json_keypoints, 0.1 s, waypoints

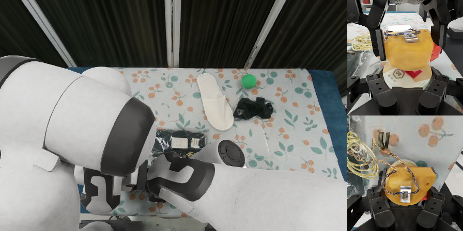R 207 9 65, -8 32 -94, -97 -22 0, 65. L 211 14 18, 1 -92 -39, -100 -1 0, 71. Camera 96 25 864, 40 2 -92, 7 -100 2
{"right": {"points": [216.7, -30.3, 178.2, 248.8, 18.2, 64.9, 166.1, -0.7, 65.2]}, "left": {"points": [210.3, 124.2, 64.2, 165.6, 13.2, 18.0, 256.6, 13.9, 17.7]}}

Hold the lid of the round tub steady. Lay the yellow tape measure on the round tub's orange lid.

{"right": {"points": [222.9, -22.1, 171.0, 235.8, 23.1, 58.3, 192.1, 13.1, 58.2]}, "left": {"points": [210.8, 124.1, 64.5, 185.2, 13.5, 17.8, 237.0, 13.6, 18.0]}}
